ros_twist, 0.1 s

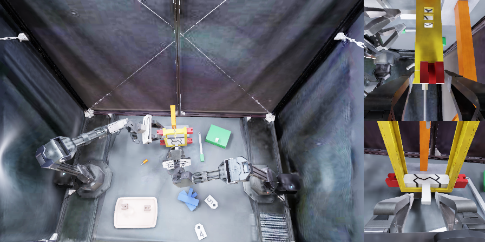R 161 9 69, 90 8 -43, 11 -99 3, 39. L 217 76 198, 7 -77 -64, 100 9 0, 42. Camera -241 -32 1236, 45 1 -89, 2 -100 0

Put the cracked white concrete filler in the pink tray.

right_twist: {linear: {x: 0.033, y: -0.002, z: -0.018}, angular: {x: 0.00, y: 0.00, z: 0.00}}
right_gripper: {position: 0.040}
left_twist: {linear: {x: 0.000, y: 0.000, z: 0.000}, angular: {x: 0.00, y: 0.00, z: 0.00}}
left_gripper: {position: 0.000}
